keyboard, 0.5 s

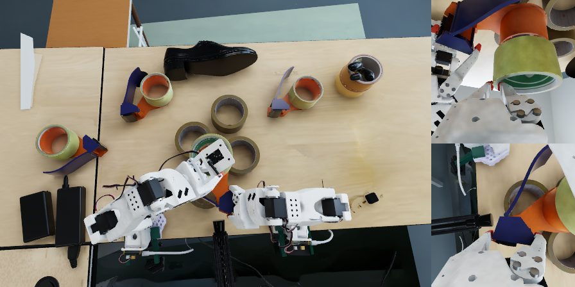R 42 565 8, -39 92 -3, 1 3 100, 53. L 7 499 86, 65 68 32, -49 6 87, 6. Camera 696, 2 96 26, 100 -2 0

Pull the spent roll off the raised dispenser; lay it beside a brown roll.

R> d5 f12 l2 x41 L> d1 r10 i1 l1 x6
